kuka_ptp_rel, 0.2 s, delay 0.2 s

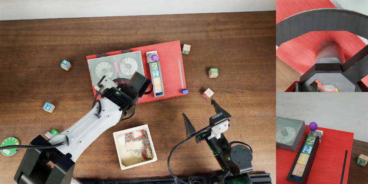R joints 8 0 1 -4 -14 -3, 233 -175 189, 92 38 -4, 39 -92 9, 99. L joints -39 94 64 -41 -23 -87, 321 77 103, 46 12 -88, 73 -61 30, 45. Camera 34 36 895, 36 -2 -93, -4 -100 1

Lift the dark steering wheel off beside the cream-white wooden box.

L: PTP_REL {A1 3.54, A2 -3.04, A3 -1.65, A4 -3.77, A5 2.66, A6 3.13}
L: GRIP(0.0)
